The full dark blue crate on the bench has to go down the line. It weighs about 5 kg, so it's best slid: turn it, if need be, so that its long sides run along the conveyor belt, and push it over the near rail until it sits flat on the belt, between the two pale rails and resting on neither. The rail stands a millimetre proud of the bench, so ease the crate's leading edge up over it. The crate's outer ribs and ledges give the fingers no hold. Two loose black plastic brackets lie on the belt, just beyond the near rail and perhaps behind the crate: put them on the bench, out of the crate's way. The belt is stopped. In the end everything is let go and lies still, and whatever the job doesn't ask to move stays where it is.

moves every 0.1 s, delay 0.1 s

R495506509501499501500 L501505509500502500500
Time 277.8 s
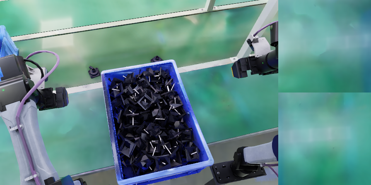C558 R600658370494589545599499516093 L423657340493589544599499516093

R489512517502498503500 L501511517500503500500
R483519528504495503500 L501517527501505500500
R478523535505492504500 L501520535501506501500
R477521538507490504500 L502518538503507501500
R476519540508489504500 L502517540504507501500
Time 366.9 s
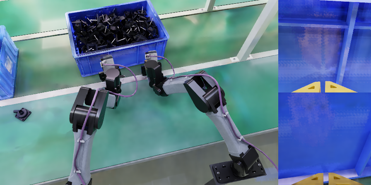C558 R514720438490526596599497512000 L461706425474509596596494527000

R498494503 L497508499496500501500
R500491490501500502500 L501506488494501504500
R503490477500500503500 L504505476492501507500
R507484466498500502540 L505495467491501506540
R508473461498500501540 L506475466494501503540
R509462462498500502540 L508461467496501500540
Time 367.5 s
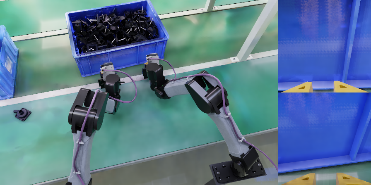C558 R515719432490527596599498512026 L460713417473518595596502527026

R508469473499501502540 L506466477498501499540
R512474475496501500540 L502475478494500498540
R515482475493501497528 L499483476489499497528
R518486470490501495512 L499485472486499496512
R514487475491500495505 L500484477489499496500
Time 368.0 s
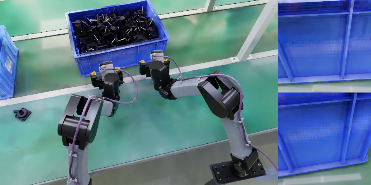C558 R518703423489526596599502511090 L460701407474523594597503526090

R516477472490500495500 L499479474486500495500
R521471468487500494500 L496480468481500495500
R519483472488500493500 L497486472483500496500
R513496479491499494500 L500491482489500496500
R507517486491499493500 L502501493493501497500
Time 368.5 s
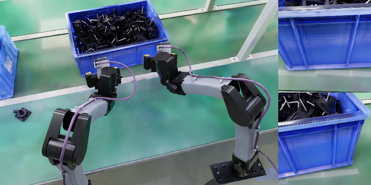C558 R522685416489529595599505510092 L458691398473536589596503527092

R505530489491499492500 L503504497494501497500
R504527490492499493500 L504498500497501497500
R503524491493499494500 L504495501499501496500
R502519493494499495500 L504492503501501497500
R501512496496499497500 L503491503502501498500
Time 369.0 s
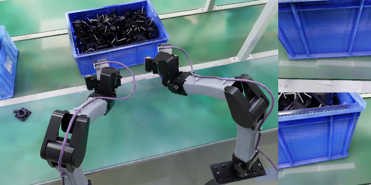C558 R524688414490535593599501510092 L458694397474543587596504527092

R500507498 L502493502
R499504499 L501494501
L501495500
L500495500
L500495500
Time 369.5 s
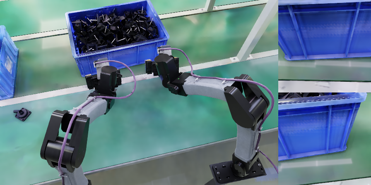C558 R525691413491538592599499510092 L459693397475543587596503526092

L500496500
L500497500
hold
hold
hold
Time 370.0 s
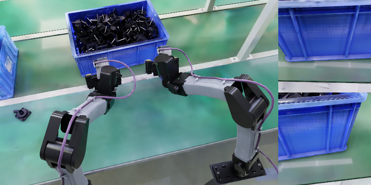C558 R524691413491538592599499511092 L459692397475542587596503526092

hold
hold
hold
hold
hold
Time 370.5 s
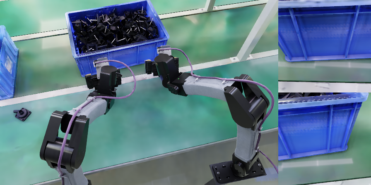C558 R524691413490538592599499511092 L459692397475542587596503526092

hold
hold
hold
hold
hold
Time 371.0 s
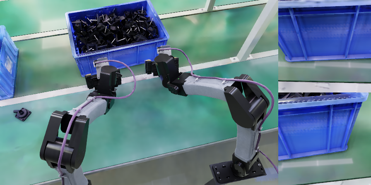C558 R524691413490538592599499511092 L459692397475542587596503526092

hold
hold
hold
hold
hold
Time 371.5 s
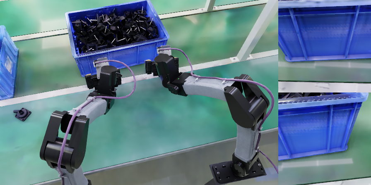C558 R524691413490538592599499511092 L459692397475542587596503526092

done
